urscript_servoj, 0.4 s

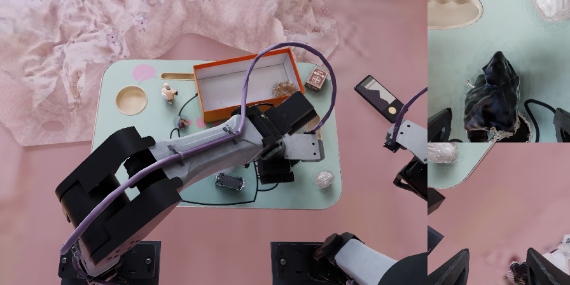R joints -43 80 62 -72 -4 -86, 169 -374 136, 5 5 -100, 68 -74 -1, 46. L joints -55 114 75 -31 12 31, 224 -147 46, 2 -39 -92, -100 -3 -1, 82. Camera 48 4 714, 30 0 -95, 1 -100 0
servoj([-0.7542, 1.3897, 1.0736, -1.2614, -0.0691, -1.5000]) # right
rq_move(123) # right
servoj([-0.9512, 1.9884, 1.3086, -0.5441, 0.2122, 0.5452]) # left
rq_move(22) # left

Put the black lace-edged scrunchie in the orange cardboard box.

rq_move(121) # right
servoj([-0.9490, 2.0255, 1.2784, -0.4640, 0.2107, 0.5329]) # left
